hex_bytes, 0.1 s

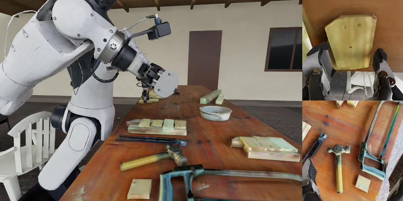R 38 58 432, 78 57 26, 30 1 -95, 120. L -48 296 1364, 0 100 0, -3 0 -100, 66. Camera 318, 0 21 98, 100 0 0

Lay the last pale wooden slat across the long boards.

800800800800800800000806801801800800800717
